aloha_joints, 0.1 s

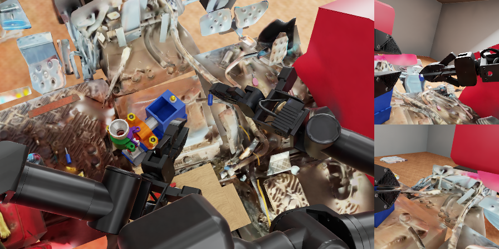R joints 46 -77 -31 -131 -149 -4 -15, 486 -279 270, 79 42 -44, -29 -38 -88, 5. L joints 62 164 56 -140 66 39 64, 384 -135 330, 69 -70 -18, -30 -6 -95, 28. Camera 7 4 1167, 41 -16 -90, -38 -93 0
[1.079, 2.865, 0.975, -2.445, 1.153, 0.684, 1.125, 0.27, 0.807, -1.341, -0.536, -2.282, -2.603, -0.063, -0.262, 0.05]

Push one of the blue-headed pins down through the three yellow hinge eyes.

[1.083, 2.866, 0.977, -2.442, 1.156, 0.684, 1.127, 0.27, 0.806, -1.290, -0.507, -2.416, -2.630, -0.181, -0.267, 0.00]
